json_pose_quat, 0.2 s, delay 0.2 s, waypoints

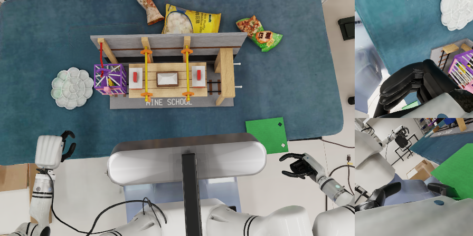R 136 -386 59, 14 98 -12, 78 -18 -60, 47, tips 0 94 126, -12 135 148, -18 70 92, -34 75 80, -51 77 69. L 299 355 142, 30 -51 -81, 91 -9 40, 17, tips -2 100 114, 16 118 144, 20 69 88, 37 74 78, 53 78 69. Camera 193 3 1127, 15 -1 -99, -10 -100 0
{"right": {"position": [0.136, -0.386, 0.059], "rotation": [0.573, -0.692, -0.285, -0.334], "gripper": 0.047, "thumb": [0.000, 0.094, 0.126], "index": [-0.012, 0.135, 0.148], "middle": [-0.018, 0.070, 0.092], "ring": [-0.034, 0.075, 0.080], "little": [-0.051, 0.077, 0.069]}, "left": {"position": [0.299, 0.355, 0.142], "rotation": [0.307, 0.738, 0.599, -0.045], "gripper": 0.017, "thumb": [-0.002, 0.100, 0.114], "index": [0.016, 0.118, 0.144], "middle": [0.020, 0.069, 0.088], "ring": [0.037, 0.074, 0.078], "little": [0.053, 0.078, 0.069]}}

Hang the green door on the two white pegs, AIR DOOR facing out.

{"right": {"position": [0.127, -0.386, 0.054], "rotation": [0.606, -0.686, -0.193, -0.353], "gripper": 0.045, "thumb": [0.000, 0.093, 0.127]}, "left": {"rotation": [0.308, 0.737, 0.600, -0.044], "gripper": 0.022, "thumb": [-0.003, 0.100, 0.113], "index": [0.016, 0.117, 0.144]}}
